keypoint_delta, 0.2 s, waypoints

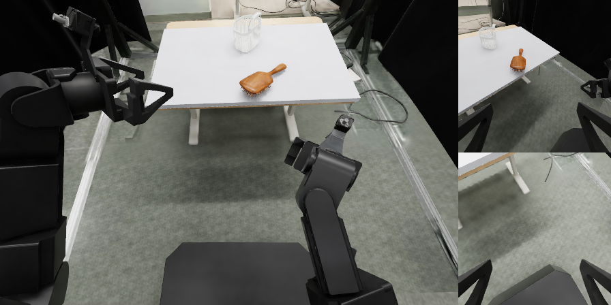R 212 457 231, 29 80 52, 87 0 -49, 99. L -147 259 290, 69 40 61, 71 -19 -67, 99. Base. Camera 572, -2 87 49, 100 2 0

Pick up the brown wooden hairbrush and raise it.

R500500500500500501500500500 L500500500500500500500501500 B508505497
